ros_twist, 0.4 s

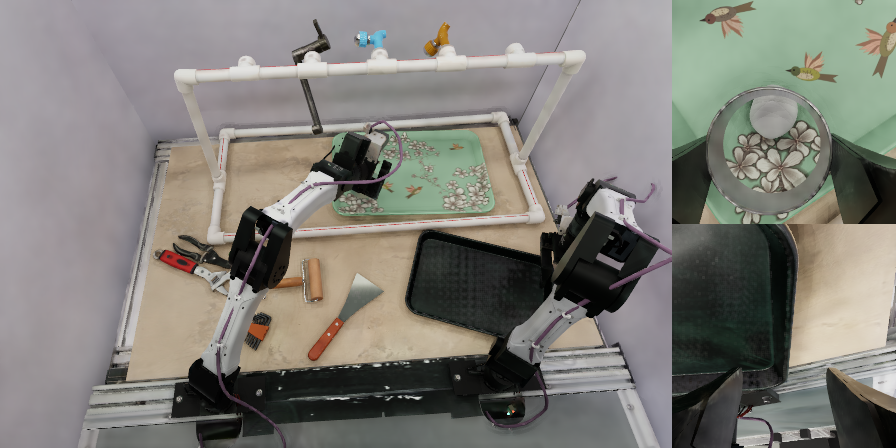R 180 -483 70, -20 1 -98, -34 -94 6, 61. L 512 -65 79, 60 -43 -67, -59 -81 -1, 80. Camera -155 42 971, 51 -2 -86, -7 -100 -2

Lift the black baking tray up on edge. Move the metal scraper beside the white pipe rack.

right_twist: {linear: {x: -0.007, y: -0.002, z: -0.030}, angular: {x: 0.00, y: 0.01, z: 0.00}}
right_gripper: {position: 0.055}
left_twist: {linear: {x: 0.027, y: -0.018, z: -0.032}, angular: {x: 0.00, y: 0.00, z: 0.00}}
left_gripper: {position: 0.074}
